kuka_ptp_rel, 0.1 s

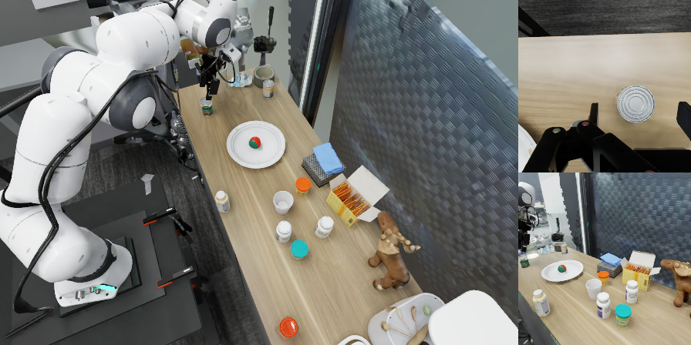R joints 32 43 13 -73 2 99 41, 468 471 109, -35 -4 -94, -1 100 -3, 77. Camera 355 -364 873, 19 48 -85, 93 -37 0

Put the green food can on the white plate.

PTP_REL {A1 0.08, A2 0.08, A3 -0.05, A4 0.16, A5 -0.04, A6 -0.12, A7 -0.16}
GRIP(76.2)
